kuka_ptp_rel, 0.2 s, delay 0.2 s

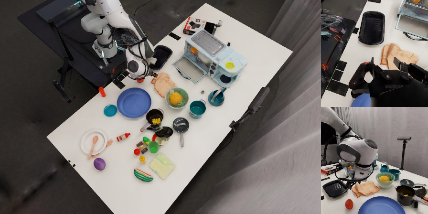R joints -10 11 0 -132 36 124 37, 469 23 107, -13 53 -84, 96 28 3, 73. Camera 1142 -617 1380, -30 34 -89, 74 67 0

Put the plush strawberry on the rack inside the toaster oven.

PTP_REL {A1 -1.37, A2 -0.31, A3 -1.31, A4 -0.49, A5 -0.81, A6 -0.50, A7 -1.90}
GRIP(74.8)
